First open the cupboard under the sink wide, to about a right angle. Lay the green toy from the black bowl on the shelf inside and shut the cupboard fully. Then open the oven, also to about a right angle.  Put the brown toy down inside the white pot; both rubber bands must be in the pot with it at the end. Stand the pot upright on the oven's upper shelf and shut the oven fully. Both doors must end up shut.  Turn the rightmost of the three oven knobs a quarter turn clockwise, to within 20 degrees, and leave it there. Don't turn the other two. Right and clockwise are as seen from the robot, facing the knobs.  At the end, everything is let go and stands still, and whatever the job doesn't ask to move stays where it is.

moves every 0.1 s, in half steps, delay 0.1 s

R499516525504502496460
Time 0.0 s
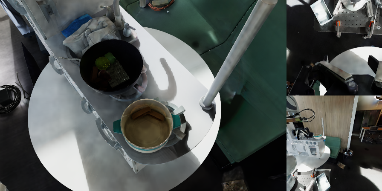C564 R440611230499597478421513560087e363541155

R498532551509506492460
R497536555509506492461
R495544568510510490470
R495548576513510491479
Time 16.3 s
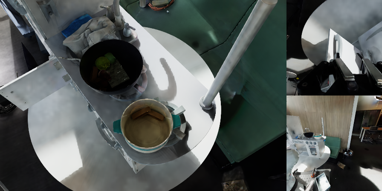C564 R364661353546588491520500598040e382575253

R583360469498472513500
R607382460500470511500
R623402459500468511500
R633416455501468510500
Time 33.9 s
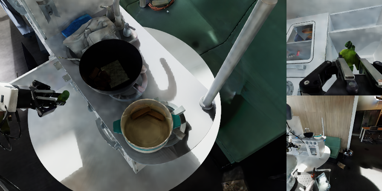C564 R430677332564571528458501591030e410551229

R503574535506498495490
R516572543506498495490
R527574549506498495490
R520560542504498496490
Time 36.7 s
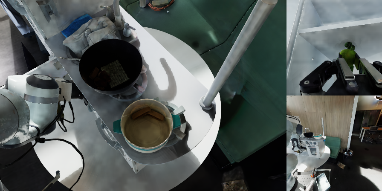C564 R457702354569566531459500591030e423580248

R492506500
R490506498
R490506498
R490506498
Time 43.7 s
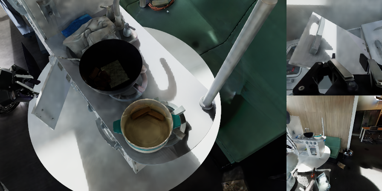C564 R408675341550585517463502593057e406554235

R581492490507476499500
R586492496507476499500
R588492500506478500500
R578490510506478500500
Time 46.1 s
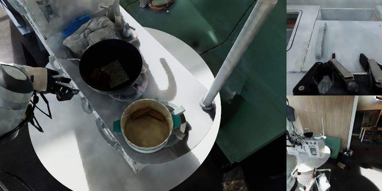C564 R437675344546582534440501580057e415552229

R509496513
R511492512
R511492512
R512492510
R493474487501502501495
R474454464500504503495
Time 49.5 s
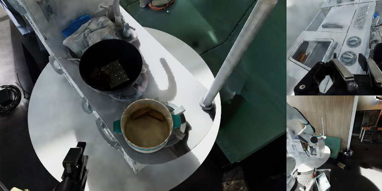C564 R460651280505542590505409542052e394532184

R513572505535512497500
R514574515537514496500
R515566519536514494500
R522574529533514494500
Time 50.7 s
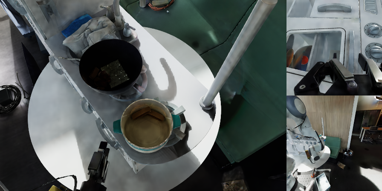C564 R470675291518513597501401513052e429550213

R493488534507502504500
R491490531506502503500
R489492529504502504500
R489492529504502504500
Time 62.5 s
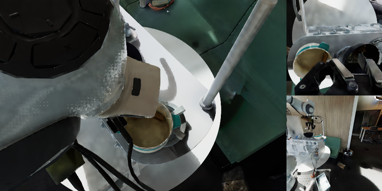C564 R479601297489595528441471575051e400534193

R514524588476496489500
R513526595473494489500
R512526577476494492500
R510530584476494492500
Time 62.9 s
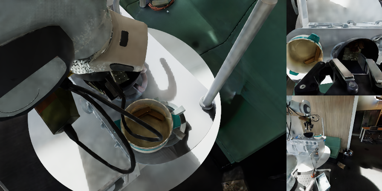C564 R478602308495598520439481577051e405536201

R512534582476494492500
R510536584476494492500
R509536580479496492500
R509534571480496494500
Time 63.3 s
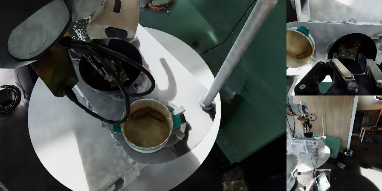C564 R478604318498599513437489577051e409540210

R509530560483496494500
R508526550485496495500
R509524541486496497500
R507524537486496497500
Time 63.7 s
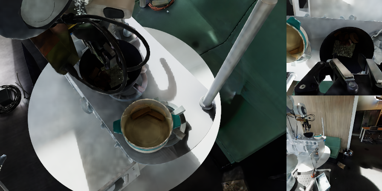C564 R477606325500600509436493576051e412544217

R506524533487496495500
R505526531487498495500
R503526530487498495500
R503524527489498497500
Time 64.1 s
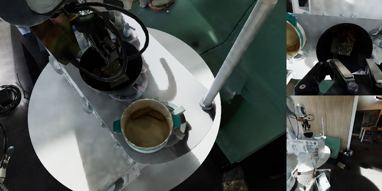C564 R478607328502600507436496576051e413546221

R505524523489496497500
R505522517490496498500
R505522511490498498500
R504520510490498498500
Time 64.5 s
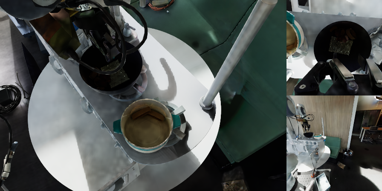C564 R478607329502600506435497576051e414548223

R503520509490498498500
R503522509492496497500
R502520511493498498500
R503514509
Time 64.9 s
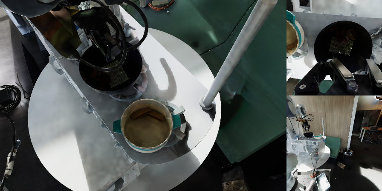C564 R478609330502600503435499576051e415549225

R504506504
R504498499
R504494496
R500494494
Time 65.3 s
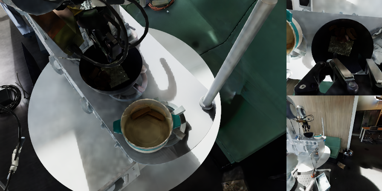C564 R478610331503600502435500576051e415551227

R499496496
R496500496
R496500496
R496500496
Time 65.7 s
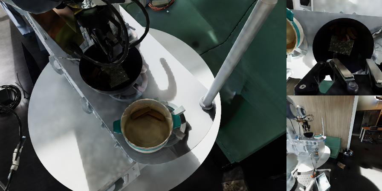C564 R478610331503600502435501576051e415551227

R496500496
R496500496
R496500496
R496500496
R496500496
R496500496
R497500497
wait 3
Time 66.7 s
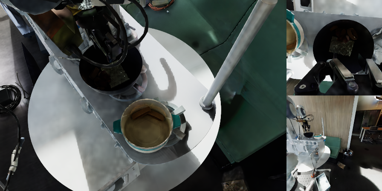C564 R478610330503600501435501576051e415550226

hold
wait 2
R494524497503506500500
R489548491503514500500
R488570487503520500500
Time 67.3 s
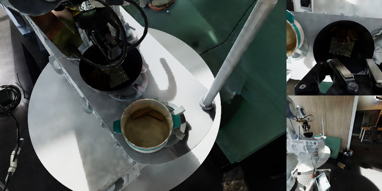C564 R478612330503600501436501577051e414550226

R485578484501520499500
R485568487501518499500
R489556491501512499500
R493544496503508500500
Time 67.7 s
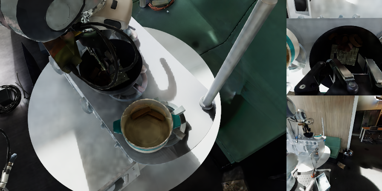C564 R476624328502600500442501582051e413548224

R499534499504506499500
R499528501504504499500
R500522503
R498518504
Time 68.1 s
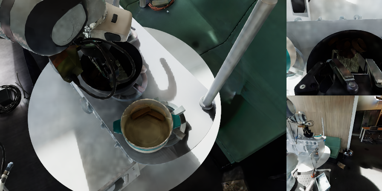C564 R476629327502600500443501582051e413548224

R500516506
R501516507
R500516508
R500512508
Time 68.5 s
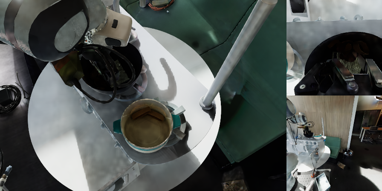C564 R476631327502600501443501582051e413548224

R498510507
R497508506
R497508506
R496506507
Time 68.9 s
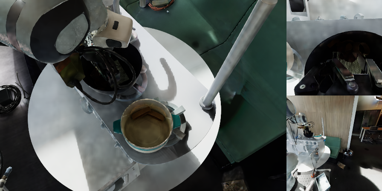C564 R476632327503600501443501582051e413548224

R496506507
R496504507
R497504506
R497502506
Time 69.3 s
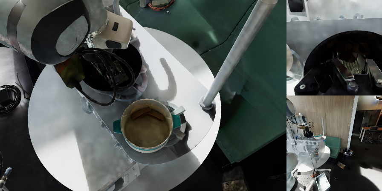C564 R476633327503600502444500583051e413548224

R498500504
hold
hold
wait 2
R501498501500500500460
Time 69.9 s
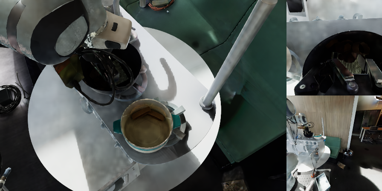C564 R475633327503600502444500583051e413548224

R501498501500500500460
R501498501500500500460
R503498500500500500461
R503498500500500500464
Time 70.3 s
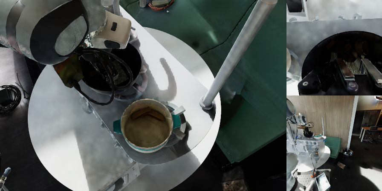C564 R475633328503600502444500583036e413548224

R503498500500500500464
R503498500500500500464
R503498500
hold
hold
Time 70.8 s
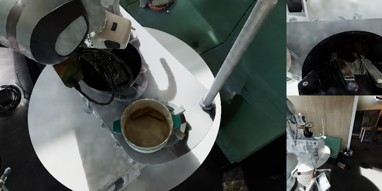C564 R475633327503600502444500583036e413548224

hold
hold
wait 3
R503476500
R504452502
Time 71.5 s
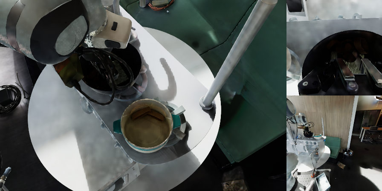C564 R475632328503600503444499583036e413548223

R506414500
R503388497
R502382496
R500388497
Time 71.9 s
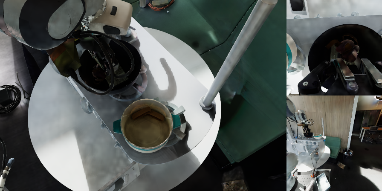C564 R477619329503600503444499583036e413548223

R499428496
R500464497
R499494496
R499506496
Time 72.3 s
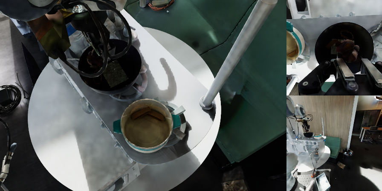C564 R477608329504600504445499583036e413547223

R499508499
R499508499
R500506500
R501504501
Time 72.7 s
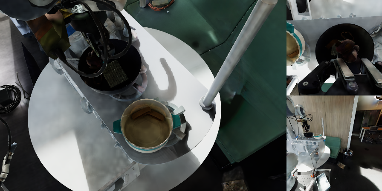C564 R476609328503600502445500583036e413548223

hold
hold
hold
hold
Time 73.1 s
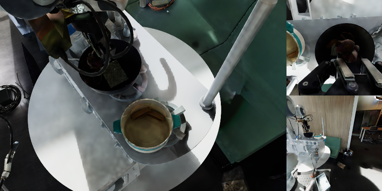C564 R476610328502600502444500583036e413548224

hold
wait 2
R512500483500512500490
R522498468500522500490
R537498446500536500490
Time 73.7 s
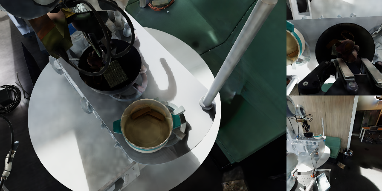C564 R478609328503600502446500584036e414548223

R545496428499548499490
R545494414500554500490
R543492405500558500490
R538490404500558500490
